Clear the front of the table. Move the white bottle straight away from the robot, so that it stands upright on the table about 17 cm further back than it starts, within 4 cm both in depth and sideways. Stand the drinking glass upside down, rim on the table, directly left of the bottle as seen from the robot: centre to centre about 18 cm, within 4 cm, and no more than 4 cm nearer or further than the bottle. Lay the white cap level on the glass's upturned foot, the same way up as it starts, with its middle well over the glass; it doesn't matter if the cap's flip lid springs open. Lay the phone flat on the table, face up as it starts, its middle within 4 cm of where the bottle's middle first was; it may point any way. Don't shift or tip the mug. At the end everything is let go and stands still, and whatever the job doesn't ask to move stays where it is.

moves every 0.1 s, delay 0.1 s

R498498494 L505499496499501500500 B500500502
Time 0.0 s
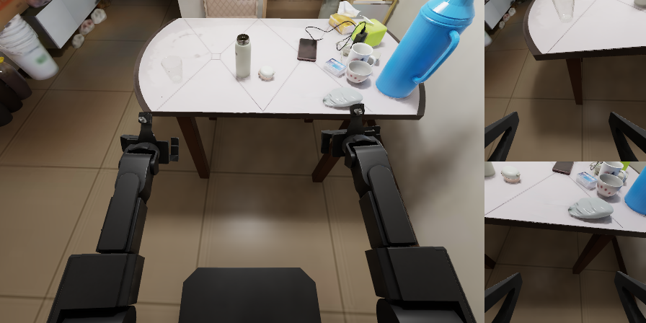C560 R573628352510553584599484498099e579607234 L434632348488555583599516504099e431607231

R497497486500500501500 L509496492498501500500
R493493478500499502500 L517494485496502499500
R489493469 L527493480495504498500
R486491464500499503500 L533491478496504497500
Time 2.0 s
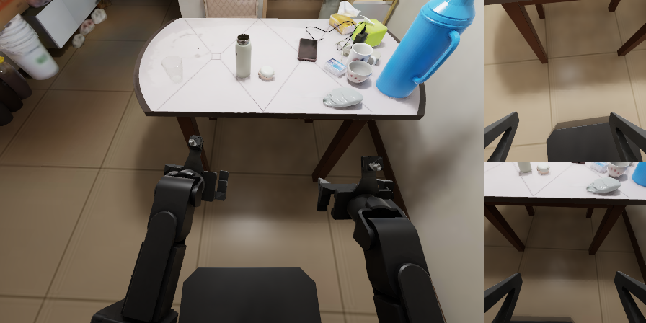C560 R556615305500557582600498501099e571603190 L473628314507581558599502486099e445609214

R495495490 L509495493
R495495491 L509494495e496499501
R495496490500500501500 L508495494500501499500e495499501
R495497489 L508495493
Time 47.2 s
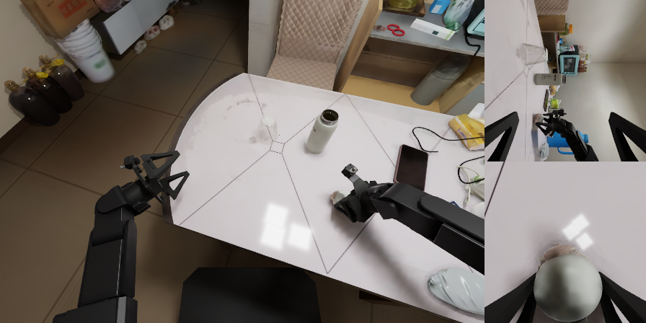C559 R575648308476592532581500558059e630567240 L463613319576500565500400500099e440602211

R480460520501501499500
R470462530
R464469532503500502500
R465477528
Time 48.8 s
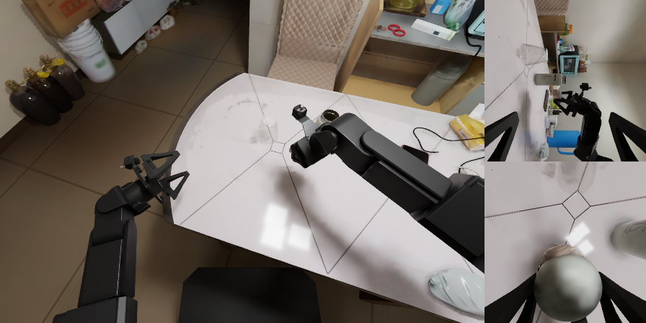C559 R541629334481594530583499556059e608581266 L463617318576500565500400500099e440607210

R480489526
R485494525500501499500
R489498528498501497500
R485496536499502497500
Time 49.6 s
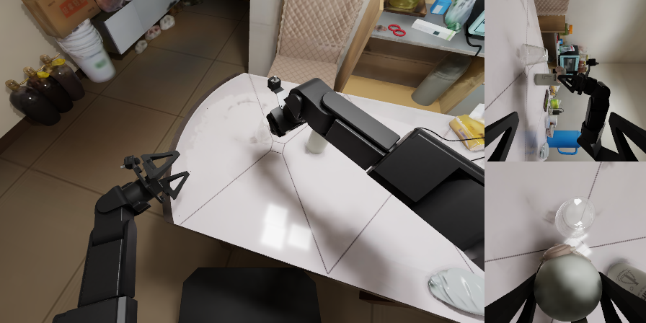C559 R528625354485594530584496554059e591577285 L463617318576500565500400500099e440607210

R488493526
R489499524
R491505523498501499500
R494509522497503498500
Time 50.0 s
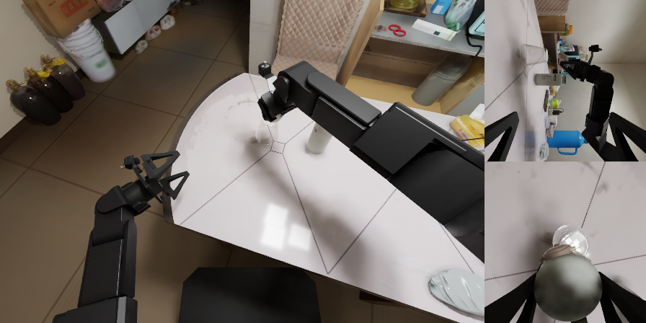C559 R523623364486595530584495554059e583572293 L463617318576500565500400500099e440607210

R492504520
R496507516
R499511510498501499500
R501511504498501499500
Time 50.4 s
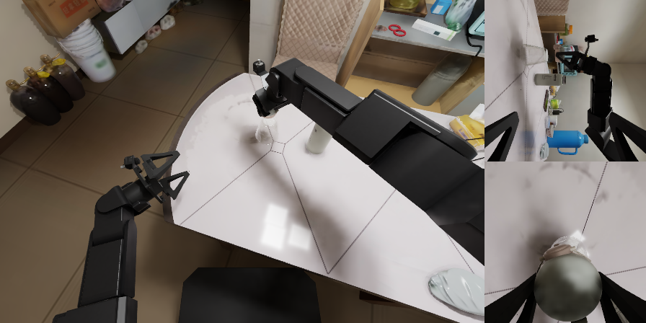C559 R520626371487595529585495553059e576569297 L463617318576500565500400500099e440607210

R500507503
R500503502
R500504500
R499504500
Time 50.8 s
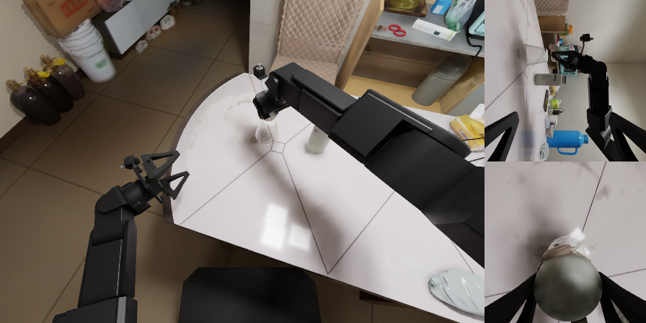C559 R520630372488595528585495552059e574569298 L463617318576500565500400500099e440607210

R499505499
R500507498
R500508498
R500507498
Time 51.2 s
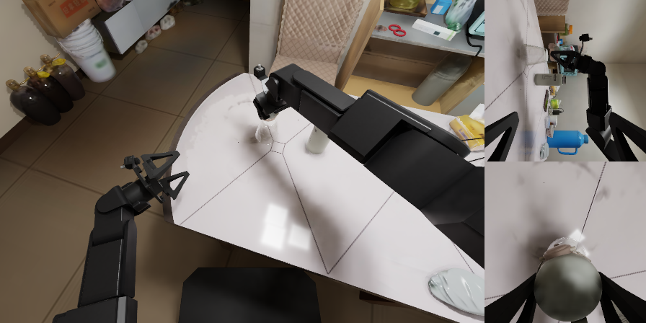C559 R520630372488595529585495552059e574569298 L463617318576500565500400500099e440607210

R499504499
R498502498
R498502498
R498501498
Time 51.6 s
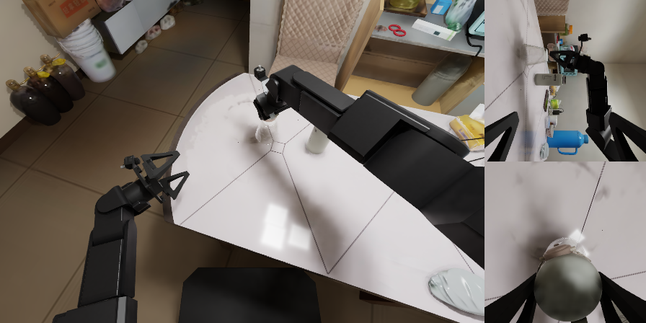C559 R521631372488595529585495552059e574569298 L463617318576500565500400500099e440607210

R498501498
R498501499
R499501499
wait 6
R501500500500500500540
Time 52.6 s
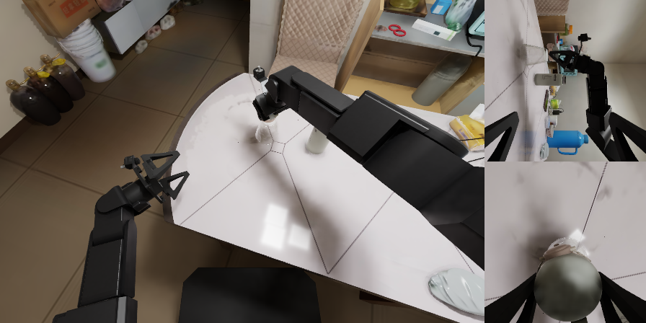C559 R520632372488595529585495553059e574569298 L463617318576500565500400500099e440607210

R500500500500500500540
R501500500500501500530
R501500500500501500510
hold
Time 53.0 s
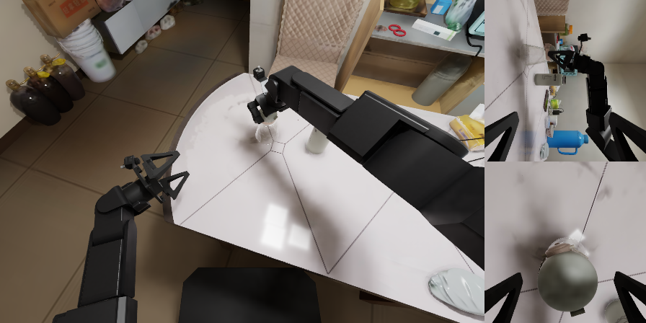C559 R520632372488595529585495553098e574569298 L463617318576500565500400500099e440607210

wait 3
R502493497500502500500
R504486493500504500500
R505475487501506501500
R511466486502509501500
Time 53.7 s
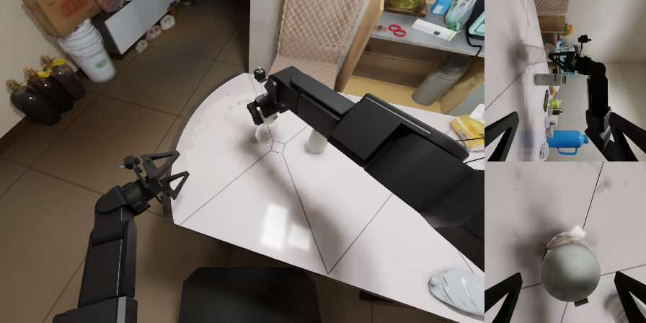C559 R521630369491596527588495548099e575570296 L463617318576500565500400500099e440607210

R516459479503511501500
R516457471503513502500
R513468466503510503500
R511480466502508503500
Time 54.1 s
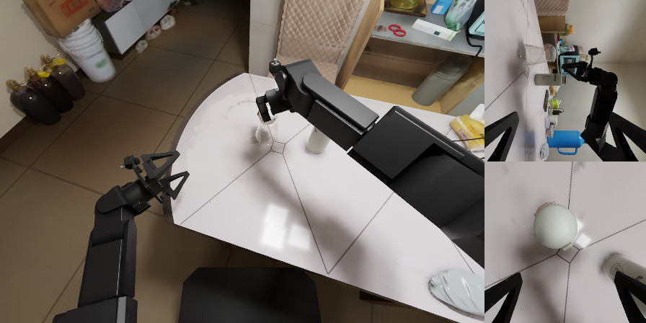C559 R528619359497596527595495531099e585574291 L463617318576500565500400500099e440607210

R513487467501508502500e525499488
R509489480502505501500e521490497
R516494481501502499500
R520494481501505500500
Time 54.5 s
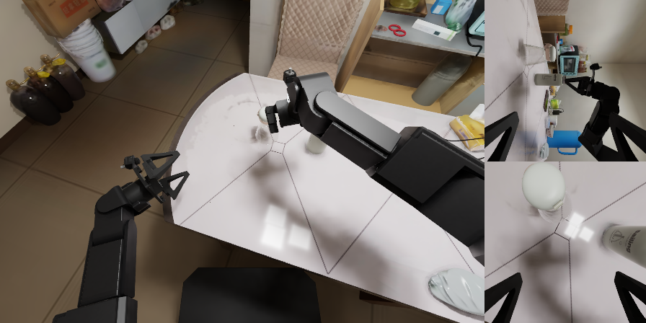C559 R533617347498596527598497519099e593576285 L463617318576500565500400500099e440607210

R525497475500507501500
R521501481500505500500e524489493
R523501488500504500500e526483496
R531495494501503499500
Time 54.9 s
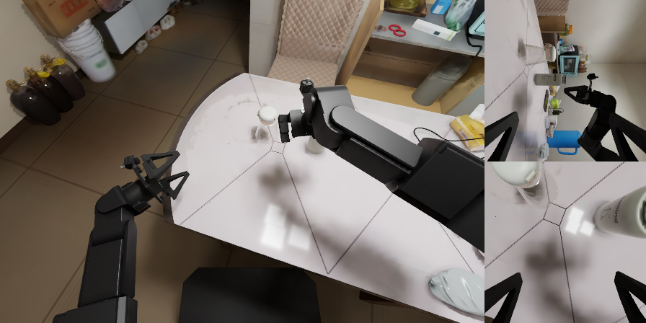C559 R540618339499597525599499510099e600576281 L463617318576500565500400500099e440607210

R538494496501506501500
R528496497501505501500
R527500496500505501500e521484494
R530500497500505501500e523480494
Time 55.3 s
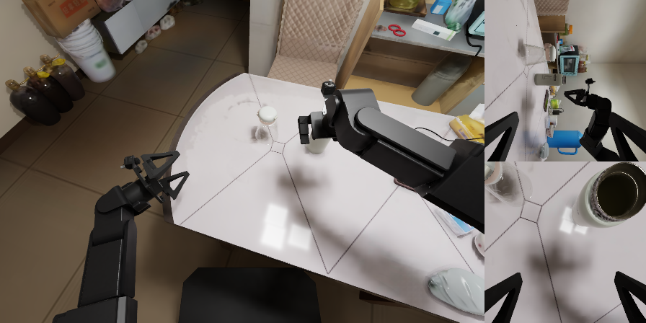C559 R553618337502597526600497505099e609571277 L463617318576500565500400500099e440607210

R543498499500504497500
R531494504501504499500
R527496504501505501500
R531499503500505502500
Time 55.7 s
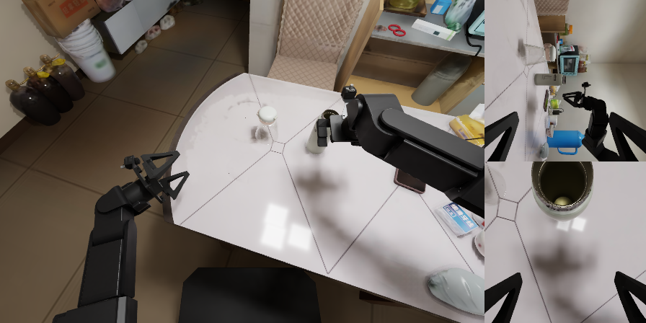C559 R564620335503597524600498498099e618566273 L463617318576500565500400500099e440607210

R543502500500507500500e522485485
R537501500500506499500e518484490
R535499502500505498500
R533502500499505500500
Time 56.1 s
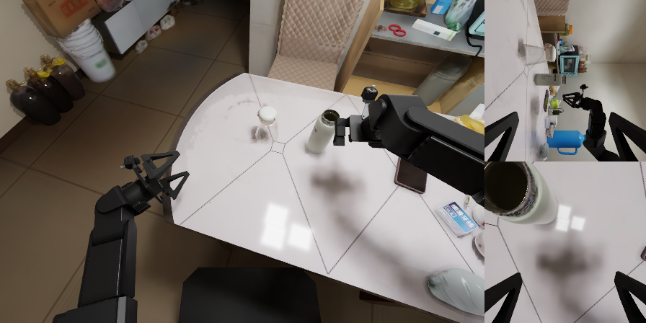C559 R576621335503597524600499492099e624562269 L463617318576500565500400500099e440607210

R540502501499507500500
R538501501499507499500
R536501501500506499500
R535501501500506501500
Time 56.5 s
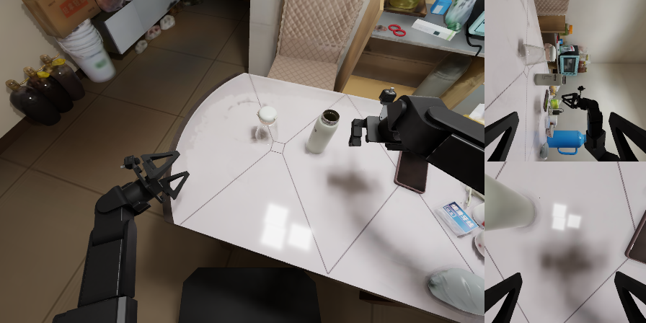C559 R586622335504597522599498487099e627560265 L463617318576500565500400500099e440607210

R543502499499507500500
R538500500500507499500
R535499501500506499500
R534501500499506500500
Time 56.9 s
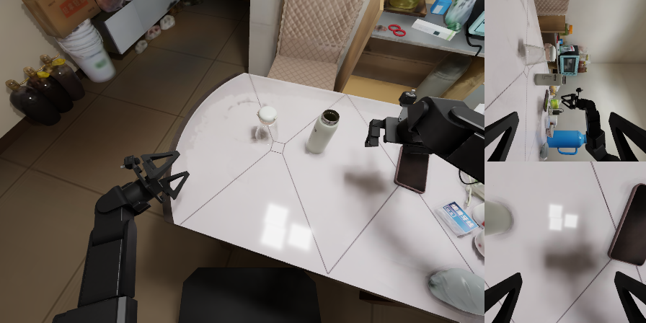C559 R599624335505598521598499481099e631558260 L463617318576500565500400500099e440607210

R544503500499508500500
R538500500500507499500
R537502499500507499500
R535504500500506501500
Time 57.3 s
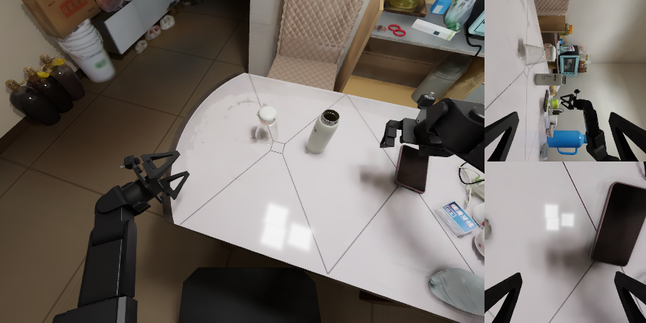C559 R610625334506598520597499475099e634556258 L463617318576500565500400500099e440607210

R544506499499508500500
R538502499499507499500
R534506500499507499500
R532512501500508500500e498506498
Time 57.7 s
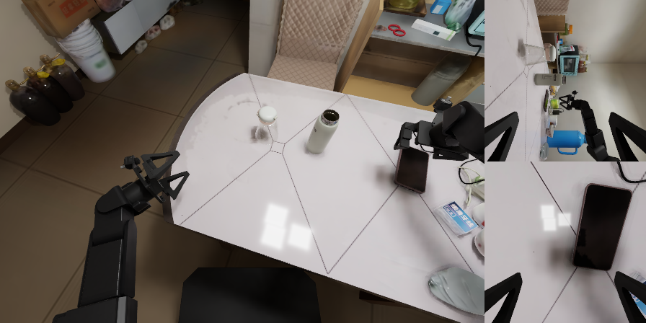C559 R622629334507598518595499469099e635555255 L463617318576500565500400500099e440607210

R535515501499509500500e496508499
R523512500499507501500
R514512502500505501500
R511512503501504501500
